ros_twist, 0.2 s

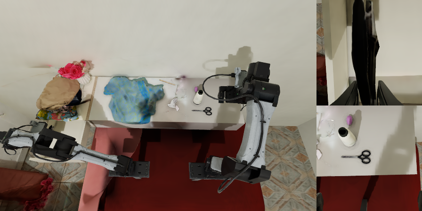R 276 -254 419, 46 2 -89, -1 -100 -2, 98. L 139 699 129, 32 7 -95, 0 -100 -7, 22. Camera -106 47 1062, 46 2 -89, 3 -100 -1

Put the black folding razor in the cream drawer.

right_twist: {linear: {x: 0.000, y: 0.000, z: 0.000}, angular: {x: 0.00, y: 0.00, z: 0.00}}
right_gripper: {position: 0.098}
left_twist: {linear: {x: 0.004, y: 0.007, z: -0.074}, angular: {x: 0.01, y: 0.00, z: 0.00}}
left_gripper: {position: 0.015}
